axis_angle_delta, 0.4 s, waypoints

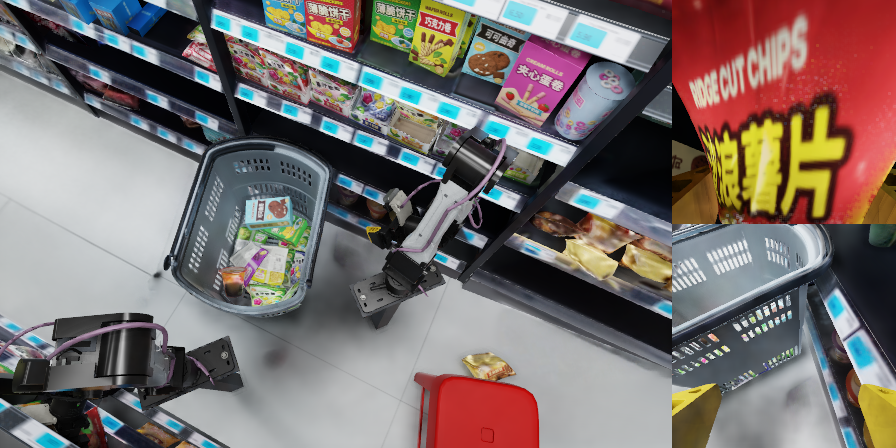R 190 -302 -165, 72 49 -49, 51 -85 -11, 90. L -46 517 -64, -59 68 -44, 81 46 -37, 75. Camera -185 -23 865, 36 -15 -92, -39 -92 0

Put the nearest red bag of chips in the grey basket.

right position: -4.0 -12.0 -0.6; rotation: -0.65 -0.13 -0.75 31.4; gripper: 9.1
left position: 0.1 0.3 0.7; rotation: 0.96 0.19 0.22 1.4; gripper: 7.4
